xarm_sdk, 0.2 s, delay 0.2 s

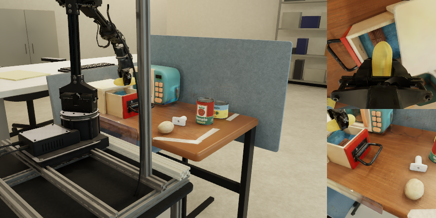R 273 140 123, 16 9 -98, 26 96 14, 28. Camera -376 -651 321, 71 65 -29, 68 -74 0
arm.set_servo_cartesian([273.0, 139.6, 122.6, 172.1, 7.5, 163.6])
arm.set_gripper_position(483)

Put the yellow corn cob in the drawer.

arm.set_servo_cartesian([269.3, 138.4, 115.6, 172.2, 7.8, 162.7])
arm.set_gripper_position(364)
